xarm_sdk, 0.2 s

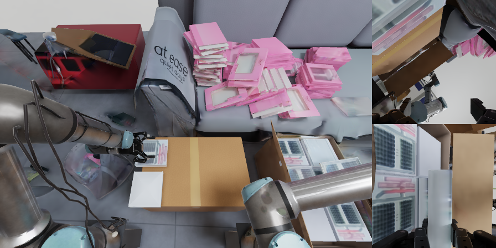R 279 -847 5, -2 85 -53, -1 53 85, 33. L 385 133 56, 0 -100 0, 80 0 59, 87. Camera 67 -28 778, 53 2 -85, 2 -100 -1
right.set_servo_cartesian([279.3, -846.5, 4.8, 122.2, 0.0, -178.7])
right.set_gripper_position(322)
left.set_servo_cartesian([384.8, 133.4, 55.7, 90.4, 53.5, 0.3])
left.set_gripper_position(844)

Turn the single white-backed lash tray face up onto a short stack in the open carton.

right.set_servo_cartesian([279.2, -846.4, 4.7, 122.2, 0.0, -178.7])
right.set_gripper_position(0)
left.set_servo_cartesian([311.1, 226.1, 13.8, 90.7, 70.5, 0.7])
left.set_gripper_position(850)
